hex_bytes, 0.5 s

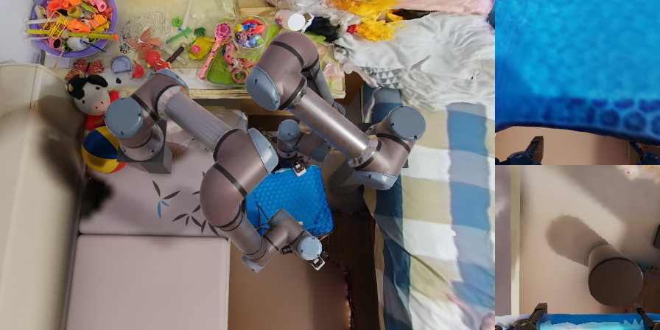R 154 1606 391, 3 95 -30, 100 0 10, 88. L 196 1600 96, -1 100 8, 97 0 24, 87. Camera 2004, 0 97 26, 100 0 0

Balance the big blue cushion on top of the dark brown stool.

8A987D88D7D67FE76F00085293F8C78187F276100F
